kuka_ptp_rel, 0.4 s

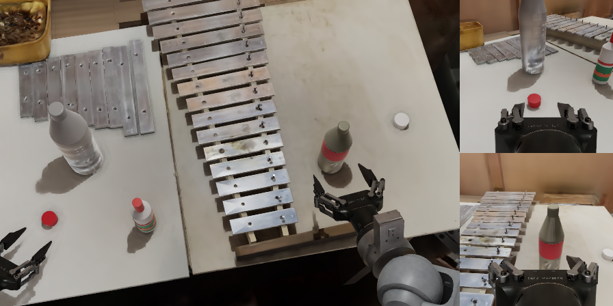R joints -33 25 -47 122 72 0 51, 492 -212 128, 86 8 -50, 10 -100 0, 88. L joints 89 -40 -40 -86 -31 8 42, 476 383 49, 69 -50 -52, -59 -81 0, 59. Camera 154 48 1153, 37 -6 -93, -16 -99 0

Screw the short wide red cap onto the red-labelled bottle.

R: PTP_REL {A1 -0.19, A2 -1.37, A3 0.26, A4 -0.41, A5 0.47, A6 0.88, A7 -1.10}
L: PTP_REL {A1 -0.33, A2 0.41, A3 -0.01, A4 0.64, A5 -0.03, A6 0.44, A7 0.10}
L: GRIP(58.2)
